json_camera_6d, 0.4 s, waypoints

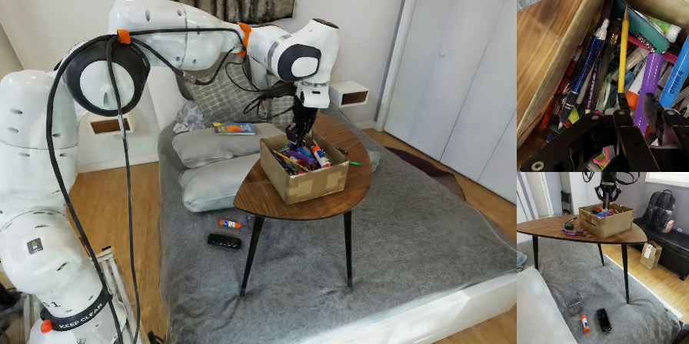R 119 -86 855, -11 75 66, 64 -45 62, 16. Camera 552, -1 -81 -58
{"arm": {"position": [0.119, -0.086, 0.855], "rotation": [-0.762, -0.486, 0.428, 0.638, -0.453, 0.622], "gripper": 0.016}}

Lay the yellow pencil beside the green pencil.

{"arm": {"position": [0.116, -0.081, 0.853], "rotation": [-0.758, -0.470, 0.452, 0.646, -0.449, 0.617], "gripper": 0.017}}
